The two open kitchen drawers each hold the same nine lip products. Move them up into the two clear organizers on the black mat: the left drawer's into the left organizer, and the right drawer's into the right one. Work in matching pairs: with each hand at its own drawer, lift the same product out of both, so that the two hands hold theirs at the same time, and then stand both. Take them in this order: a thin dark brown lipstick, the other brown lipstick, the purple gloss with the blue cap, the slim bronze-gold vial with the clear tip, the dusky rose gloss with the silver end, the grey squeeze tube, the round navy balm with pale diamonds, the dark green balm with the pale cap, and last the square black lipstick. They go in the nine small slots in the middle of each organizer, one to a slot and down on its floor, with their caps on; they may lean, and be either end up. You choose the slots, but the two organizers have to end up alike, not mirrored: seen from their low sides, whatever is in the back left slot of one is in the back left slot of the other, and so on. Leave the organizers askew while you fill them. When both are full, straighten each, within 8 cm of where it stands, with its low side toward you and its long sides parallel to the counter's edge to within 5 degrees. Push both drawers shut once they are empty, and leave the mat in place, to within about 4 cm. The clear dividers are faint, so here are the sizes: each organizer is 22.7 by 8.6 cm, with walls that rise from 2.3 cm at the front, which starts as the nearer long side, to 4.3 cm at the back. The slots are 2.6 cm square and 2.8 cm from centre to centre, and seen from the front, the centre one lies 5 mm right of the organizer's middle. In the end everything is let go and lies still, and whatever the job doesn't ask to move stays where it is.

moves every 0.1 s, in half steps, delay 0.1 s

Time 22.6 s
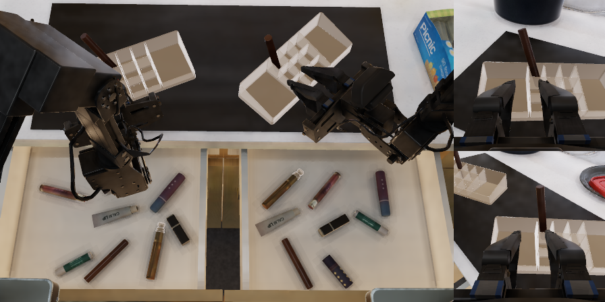C567 R533680363434529569570491571036 L454685360471529591595495532035

R499528418468504483500 L507524430462528511500
R502530417468504483500 L504526429462528511500
R504532416467506485500 L503528426460528510500
R504534416467506485500 L503528426460528510500
R505532419467506485500 L500528427460528510500
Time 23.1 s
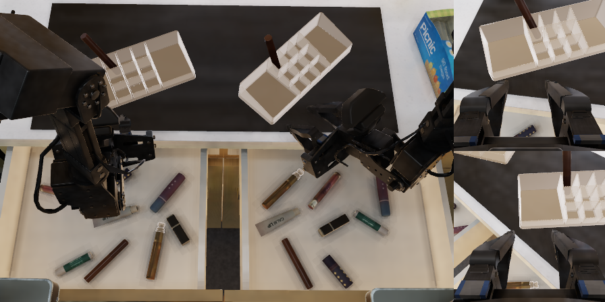C567 R534688346442552563573499568045 L455691345486554583599508511044

R505532419465506485500 L499530425462528511500
R505532419465506485500 L496532426461526513500
R507536415465506485500 L492532426461526513500
R504536416467506485500 L490534425460526510500
R506538417468506483500 L489534427460526510500
